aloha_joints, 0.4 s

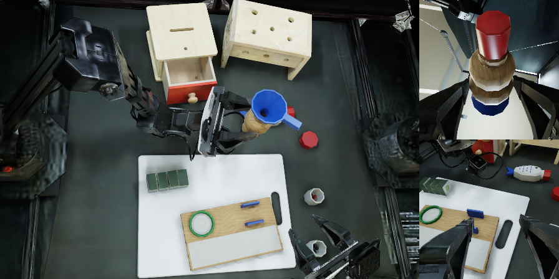R joints 56 32 4 -58 102 139, -193 -128 133, 85 43 -29, 43 -90 -6, 57. L joints 11 33 36 -159 103 -9, 8 -19 216, -21 -82 53, 97 -26 -1, 52. Camera -252 200 863, 32 -18 -93, -6 -98 17
[0.186, 0.572, 0.632, -2.777, 1.794, -0.161, 0.84, 0.986, 0.553, 0.078, -1.014, 1.786, 2.422, 0.91]

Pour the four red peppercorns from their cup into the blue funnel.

[0.186, 0.572, 0.631, -2.777, 1.793, -0.161, 0.64, 0.986, 0.472, 0.197, -0.799, 1.689, 2.510, 0.91]
